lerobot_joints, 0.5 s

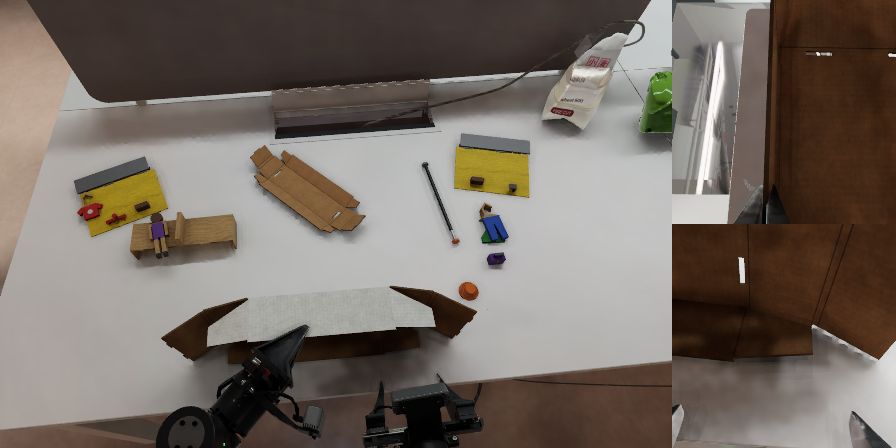R joints 55 101 17 51 48 22, 280 -122 33, 92 3 -39, 6 -100 5, 87. L joints -35 99 25 75 6 93, 335 40 160, 74 -68 0, 1 0 -100, 3. Camera 164 0 748, 51 -3 -86, -6 -100 0
{"right_j1.pos": 54.5, "right_j2.pos": 101.1, "right_j3.pos": 16.9, "right_j4.pos": 51.1, "right_j5.pos": 48.0, "right_j6.pos": 22.5, "right_grip.pos": 99, "left_j1.pos": -34.5, "left_j2.pos": 99.0, "left_j3.pos": 24.7, "left_j4.pos": 75.5, "left_j5.pos": 6.3, "left_j6.pos": 93.0, "left_grip.pos": 3}

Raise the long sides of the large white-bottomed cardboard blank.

{"right_j1.pos": 54.7, "right_j2.pos": 100.2, "right_j3.pos": 17.4, "right_j4.pos": 53.5, "right_j5.pos": 49.4, "right_j6.pos": 23.2, "right_grip.pos": 100, "left_j1.pos": -34.5, "left_j2.pos": 99.0, "left_j3.pos": 24.7, "left_j4.pos": 75.4, "left_j5.pos": 6.3, "left_j6.pos": 93.0, "left_grip.pos": 0}
